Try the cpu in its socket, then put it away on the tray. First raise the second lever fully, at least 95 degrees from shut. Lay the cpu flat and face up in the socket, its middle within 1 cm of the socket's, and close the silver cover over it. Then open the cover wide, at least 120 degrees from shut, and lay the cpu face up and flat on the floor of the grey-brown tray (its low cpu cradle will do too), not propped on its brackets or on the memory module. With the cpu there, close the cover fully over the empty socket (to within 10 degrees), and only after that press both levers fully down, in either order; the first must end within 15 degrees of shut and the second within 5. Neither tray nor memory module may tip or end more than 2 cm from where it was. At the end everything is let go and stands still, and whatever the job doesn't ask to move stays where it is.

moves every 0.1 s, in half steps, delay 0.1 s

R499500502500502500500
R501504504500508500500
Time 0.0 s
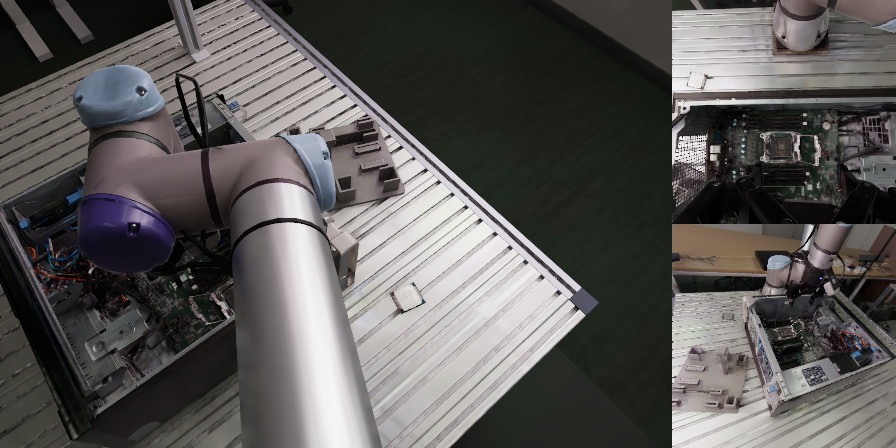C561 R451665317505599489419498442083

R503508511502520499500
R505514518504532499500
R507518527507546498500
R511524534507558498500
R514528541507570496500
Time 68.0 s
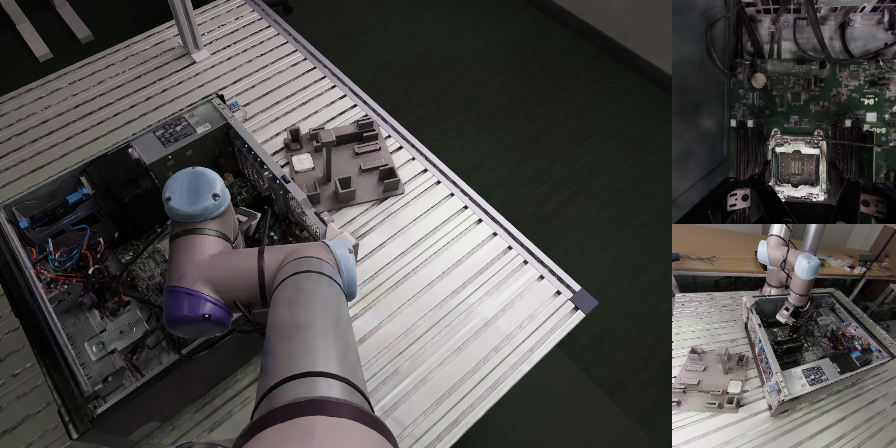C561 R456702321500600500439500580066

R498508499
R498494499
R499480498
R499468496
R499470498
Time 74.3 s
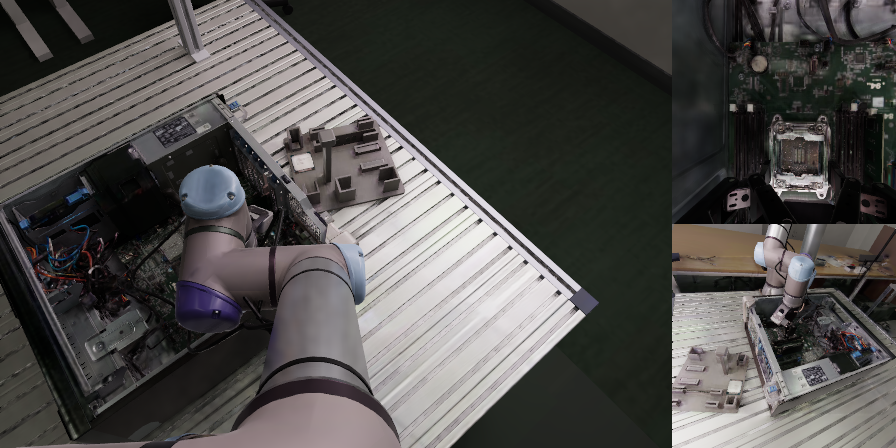C561 R460703323500600500440500580066

R499454502
R499452502
R501452504500500500517
R500452506500500500517
R502452509500500500517
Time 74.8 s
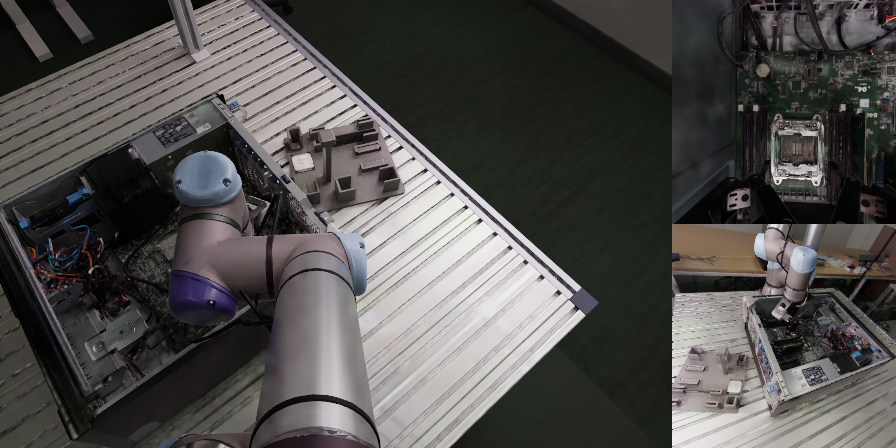C561 R460696324500600500439500580066

R502452509500500500517
R503452511500500500511
R503452511
R503452511
R503454511
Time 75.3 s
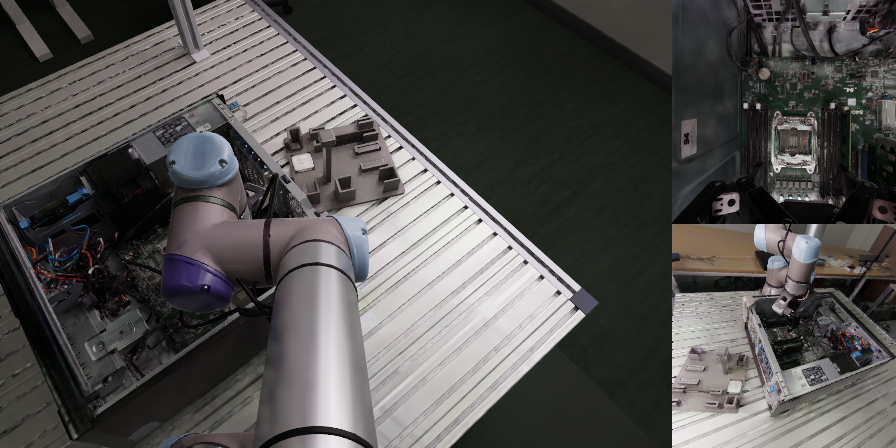C561 R460688325500600500440500580083

R502466509
R501476504
R501488502
R501494502
hold
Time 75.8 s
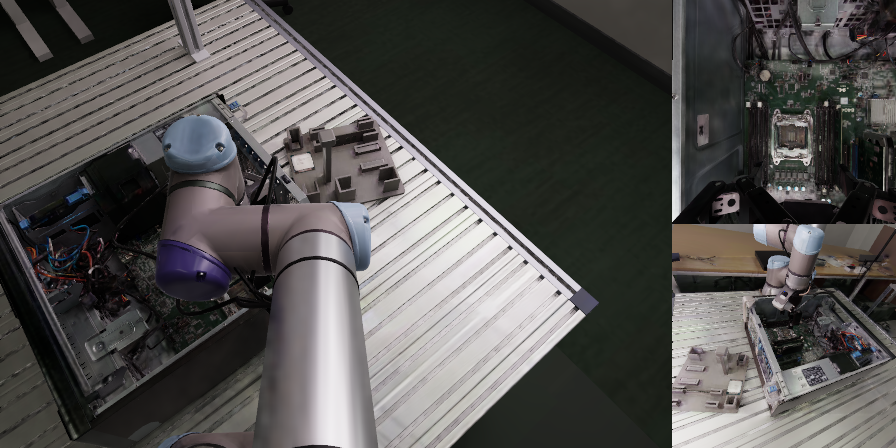C561 R460684326500600500440500580083

hold
hold
hold
hold
hold
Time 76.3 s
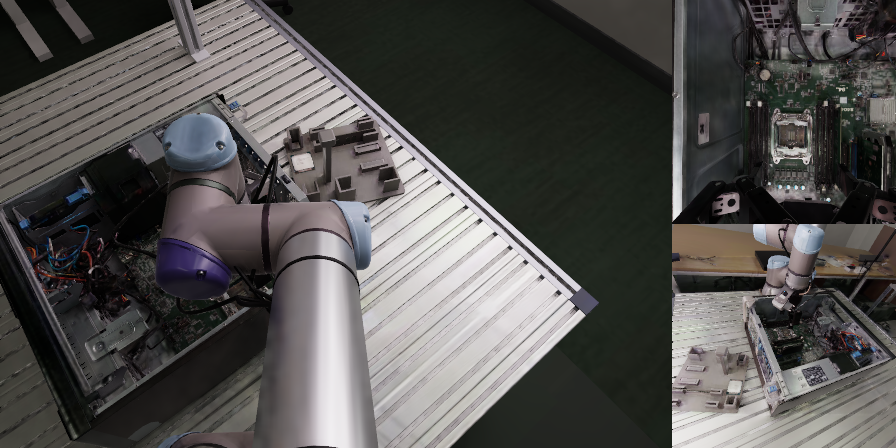C561 R461684326500600500440500580083

hold
hold
hold
hold
hold
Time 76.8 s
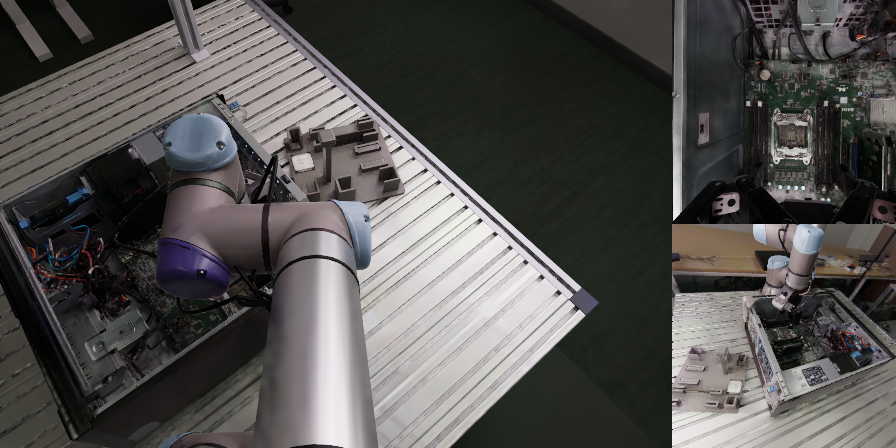C561 R461684326500600500439500580083

hold
hold
hold
hold
